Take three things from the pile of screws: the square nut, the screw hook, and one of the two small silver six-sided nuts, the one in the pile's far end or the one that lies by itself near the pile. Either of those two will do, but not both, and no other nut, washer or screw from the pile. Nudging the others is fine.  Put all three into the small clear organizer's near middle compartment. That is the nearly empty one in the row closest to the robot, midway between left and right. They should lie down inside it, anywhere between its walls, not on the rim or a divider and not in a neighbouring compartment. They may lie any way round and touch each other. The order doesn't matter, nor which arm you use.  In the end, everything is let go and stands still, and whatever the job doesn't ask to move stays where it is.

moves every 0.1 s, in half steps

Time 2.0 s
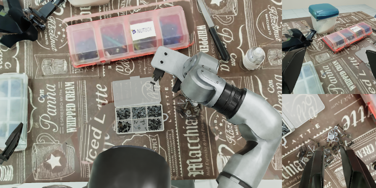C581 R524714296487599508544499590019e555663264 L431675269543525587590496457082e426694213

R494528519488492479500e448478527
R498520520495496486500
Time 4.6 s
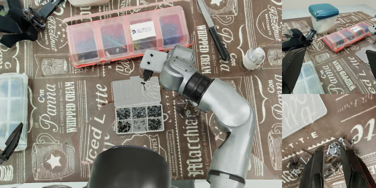C581 R523727298501600496538503592019e543666268 L431675269543525587590496457082e426694213

R496500520510500503500
R494500519508500501500
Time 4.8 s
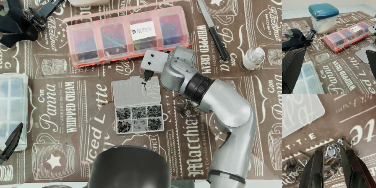C581 R523729298500600497538503593019e544666268 L431675269543525587590496457082e426694213

R493502517508502501500
R496496518508502501500
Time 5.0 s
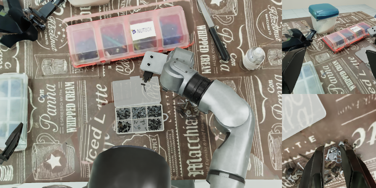C581 R523730298501600497538503593019e543667268 L431675269543525587590496457082e426694213

R497494514506500501500
R499496508504500502500
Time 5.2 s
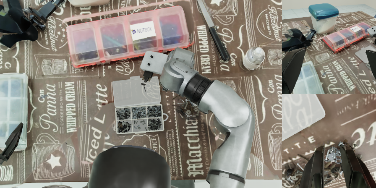C581 R523730298500600497538502593019e543668268 L431675269543525587590496457082e426694213

R498498504502500500500
R500500502500500500500
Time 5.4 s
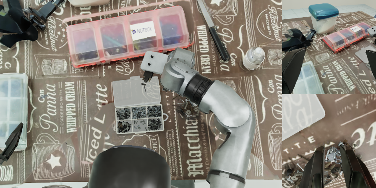C581 R523730298500600497538502593019e544668268 L431675269543525587590496457082e426694213

hold
hold
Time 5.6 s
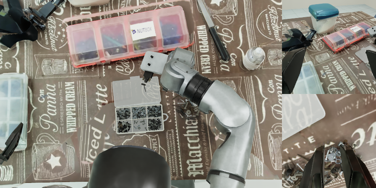C581 R523730298500600497537502593019e544668268 L431675269543525587590496457082e426694213

hold
hold
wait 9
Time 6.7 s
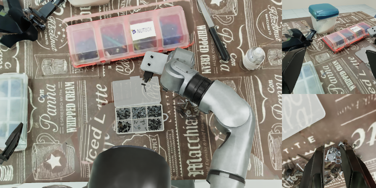C581 R523730298500600497537502593019e544668268 L431675269543525587590496457082e426694213

R500500504502500500481
R500500504502500500481
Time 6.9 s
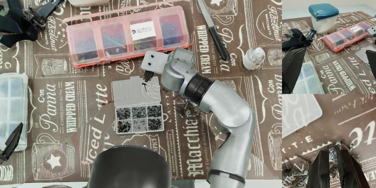C581 R523730299501600499537501593008e544668268 L431675269543525587590496457082e426694213

R498500500498502500492
R496500500498502500492
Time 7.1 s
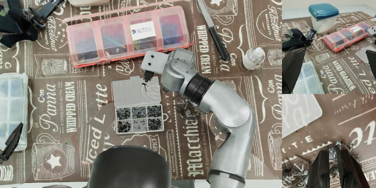C581 R523730299501600498537501593008e544668268 L431675269543525587590496457082e426694213

R496500498498502500492
R496498498
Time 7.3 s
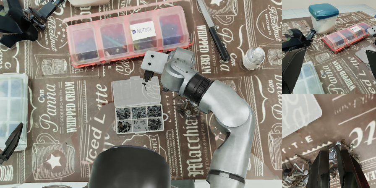C581 R523730299501600498537501593008e543668268 L431675269543525587590496457082e426694213

R496498498
R496500500
R496498500
hold
R496498498
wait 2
R496498500
R496498500
hold
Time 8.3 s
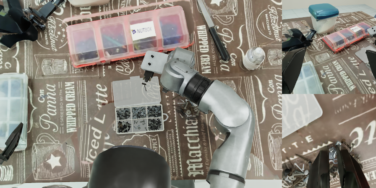C581 R523730299501600498538501593008e543668268 L431675269543525587590496457082e426694213

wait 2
R496498502
hold
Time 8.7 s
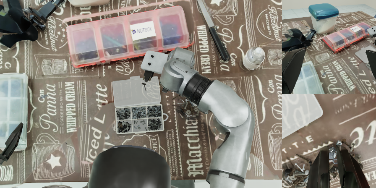C581 R523730298501600498538502592008e543668268 L431675269543525587590496457082e426694213

R496498500
hold
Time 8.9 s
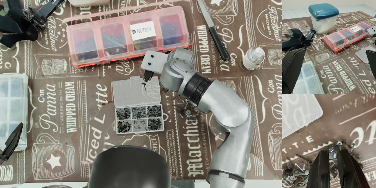C581 R523730298501600497538502592008e543668268 L431675269543525587590496457082e426694213

hold
R495476511
R492452519
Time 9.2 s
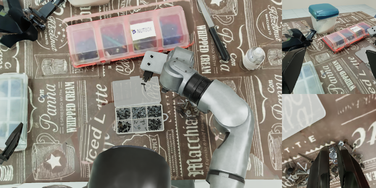C581 R522729298501600496538504593008e543667268 L431675269543525587590496457082e426694213

R476432502507492511492
R466428477510486523492
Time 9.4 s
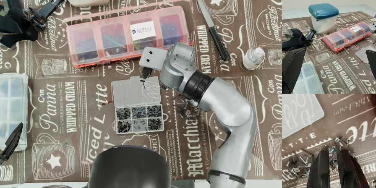C581 R521724298498600497536504593008e544664268 L431675269543525587590496457082e426694213

R449440450509480531492
R437456446511478533492
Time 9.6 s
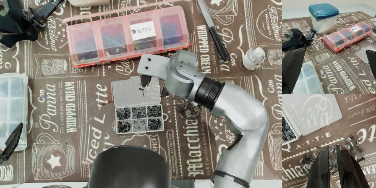C581 R517720293489599498530506595008e549663266 L431675269543525587590496457082e426694213

R448468459511482527492
R448472461513482527492
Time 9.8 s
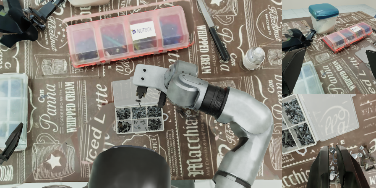C581 R513719288481598498524507597008e552665265 L431675269543525587590496457082e426694213

R446474457513482529492
R452478462510486525492
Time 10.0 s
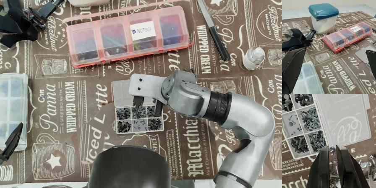C581 R509718283473596498518507598008e554668264 L431675269543525587590496457082e426694213

R452480462513486527492
R450486458513484529492
